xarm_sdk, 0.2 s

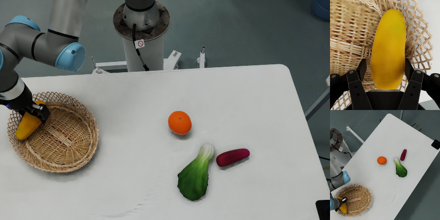R 574 -112 38, 0 0 -100, 8 -100 0, 69. Camera 809 438 887, -44 -18 -88, -39 92 1
arm.set_servo_cartesian([574.3, -111.7, 38.2, 179.9, -0.3, 4.8])
arm.set_gripper_position(662)

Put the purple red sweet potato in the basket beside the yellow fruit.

arm.set_servo_cartesian([572.7, -109.2, 60.0, 179.9, -0.1, 4.8])
arm.set_gripper_position(660)
